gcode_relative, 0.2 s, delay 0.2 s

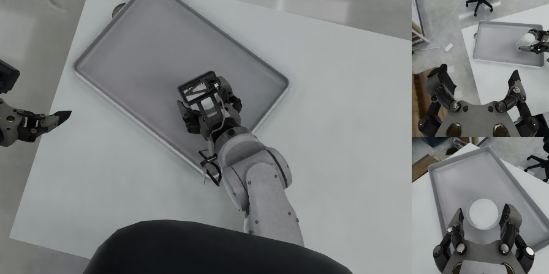R 468 96 62, 64 58 -50, 67 -74 0, 86. L 360 348 210, 78 -21 -58, -27 -96 -2, 121. Camera 181 11 1033, 21 5 -98, 25 -97 0

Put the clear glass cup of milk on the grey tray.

T1 G91 G1 X-1.3 Y-0.5 Z-0.3 A0.0 B0.0 C0.0 S90.4
